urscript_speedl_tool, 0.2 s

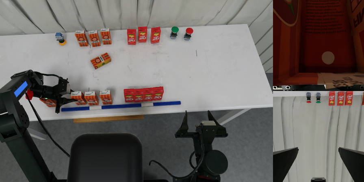R 217 666 196, -1 8 100, -100 0 -1, 79. L -290 845 331, 80 60 6, -7 0 100, 28. Camera 927, 0 92 39, 100 0 0

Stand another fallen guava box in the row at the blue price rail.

speedl(in_tool([0.000, 0.000, 0.000, 0.00, 0.00, 0.00]), a=5) # right
rq_move(13) # right
speedl(in_tool([-0.003, 0.002, 0.000, -0.01, 0.00, 0.04]), a=5) # left
rq_move(123) # left
